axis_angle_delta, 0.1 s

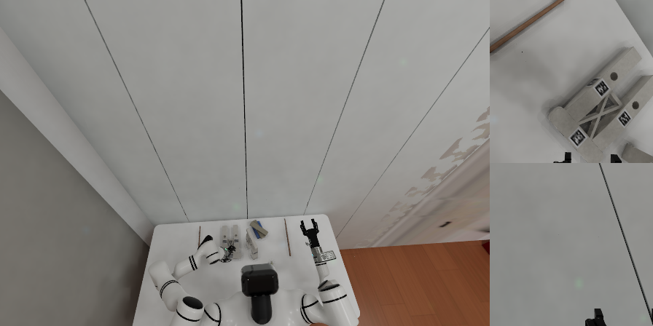R 431 -325 204, 95 11 28, 17 -96 -21, 62. L 330 121 93, 24 -21 -95, 68 -66 32, 52. Camera -101 45 1355, 66 -3 -75, -8 -100 -2

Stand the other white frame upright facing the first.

left position: 0.5 0.5 -0.1; rotation: 0.51 -0.46 -0.72 9.8; gripper: 5.2
